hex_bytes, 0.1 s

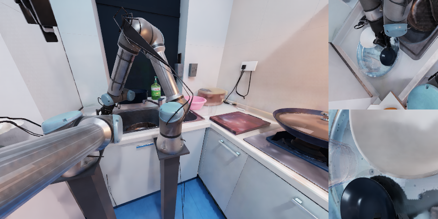R -470 374 660, -38 82 -43, 56 57 60, 20. L -331 -88 331, -36 82 44, 74 54 -40, 88. Camera 607, 0 38 93, 100 -1 0

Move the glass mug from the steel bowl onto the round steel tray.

7FF8217BB800800800C4D800800800800800800000
